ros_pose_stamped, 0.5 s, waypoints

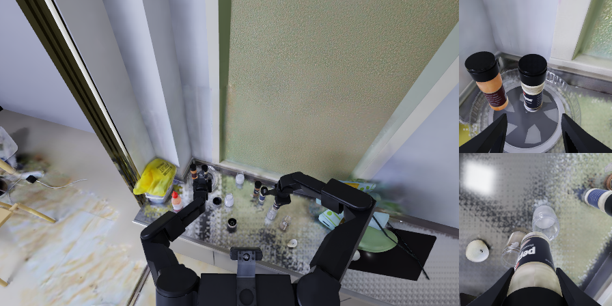R 457 -212 202, -2 5 -100, 100 1 -2, 37. L 638 186 130, 92 -1 -40, 0 -100 1, 50. Camera -110 68 1275, 64 -2 -77, 0 -100 3
right_pose: {position: {x: 0.4573, y: -0.2121, z: 0.2017}, orientation: {x: -0.702, y: -0.711, z: -0.011, w: 0.024}}
right_gripper: {position: 0.0373}
left_pose: {position: {x: 0.6378, y: 0.1863, z: 0.1303}, orientation: {x: 0.838, y: 0.001, z: 0.546, w: 0.004}}
left_gripper: {position: 0.0504}

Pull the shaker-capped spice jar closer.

right_pose: {position: {x: 0.4164, y: -0.1581, z: 0.1903}, orientation: {x: -0.782, y: -0.623, z: -0.026, w: 0.023}}
right_gripper: {position: 0.0242}
left_pose: {position: {x: 0.6377, y: 0.1853, z: 0.1295}, orientation: {x: 0.838, y: -0.003, z: 0.546, w: 0.000}}
left_gripper: {position: 0.0515}
